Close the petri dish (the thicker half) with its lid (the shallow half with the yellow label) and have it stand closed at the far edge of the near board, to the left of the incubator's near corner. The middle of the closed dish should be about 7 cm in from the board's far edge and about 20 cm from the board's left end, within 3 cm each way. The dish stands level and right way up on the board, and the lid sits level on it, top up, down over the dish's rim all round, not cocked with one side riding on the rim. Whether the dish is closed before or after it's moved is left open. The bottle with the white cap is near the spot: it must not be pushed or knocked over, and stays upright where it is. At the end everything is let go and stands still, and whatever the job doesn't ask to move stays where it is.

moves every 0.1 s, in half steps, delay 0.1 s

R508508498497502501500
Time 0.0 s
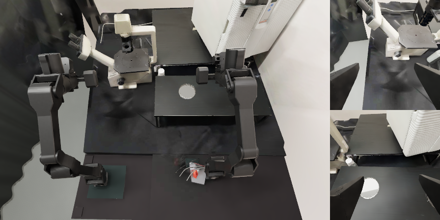C563 R548645371493563577600501508086 L408646363494567574600500509086

R517518498493506500500
R523522497490508501500
R518518497492506502500
R518518497492506502500
R518518497492506502500
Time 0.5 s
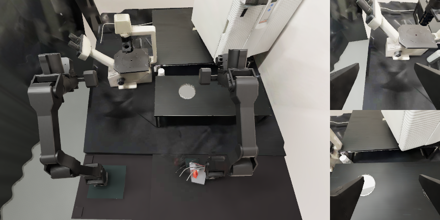C563 R552649370496568573600502503086 L408647363494567574600500509086

R520522498492506502500
R520522498492506502500
R523522497492506502500
R523520497492506502500
R518520497493506500500
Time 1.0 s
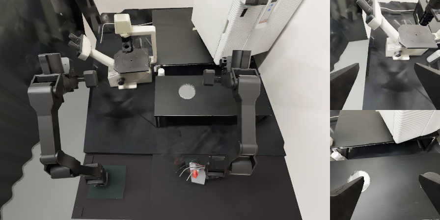C563 R558655369499573568600505497086 L408647363494567574600500509086

R518520497491506499500
R518520497490506501500
R521520496492506502500
R523520497492506502500
R523520497492506502500
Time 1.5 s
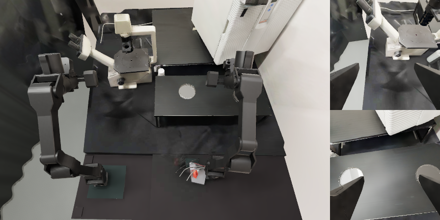C563 R563660369502578562599505491086 L408647363494567574600500509086

R520520498492506502500
R516520496493506500500
R518522497493506500500
R520520498490506501500
R523520497490506501500
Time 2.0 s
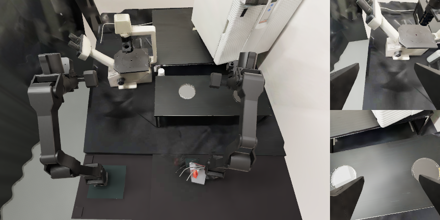C563 R567665368503582557599505486086 L408647363494567574600500509086

R520520498492506502500
R521520496492506502500
R520520498492506502500
R518520497493506500500
R517518498493506500500
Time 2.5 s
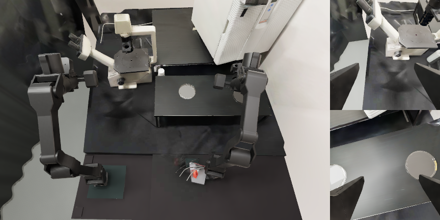C563 R573670367506587550598506479086 L408647363494567574600500509086

R520522498490506501500
R523522497490508501500
R521520496492508502500
R521520496492506502500
R520522498492506502500
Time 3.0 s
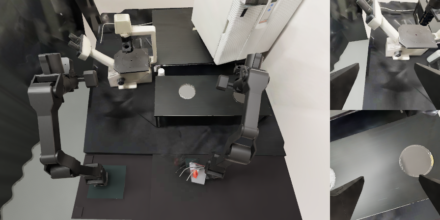C563 R578675366507590542596505473086 L408647363494567574600500509086

R518518497493506500500
R518518497493506500500
R520520498490506501500
R521522496490506501500
R518520497492506502500
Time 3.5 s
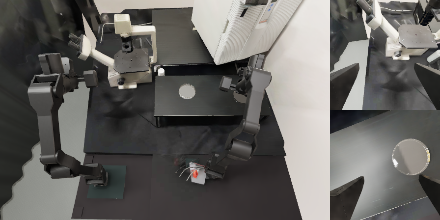C563 R583681366508593535595504468086 L408647363494567574600500509086

R518518497493506500500
R515516497495504501500
R515514497495504501500
R513512498495504501500
R509510501
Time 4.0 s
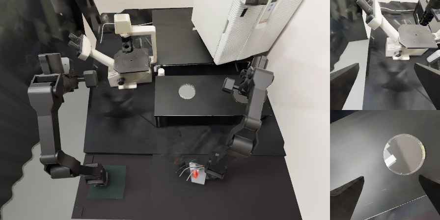C563 R587685365509595529593503464086 L408647363494567574600500509086

R509506501497502501500
R508510498496502500500
R510508499496504500500
R507506500
R507506500497502501500
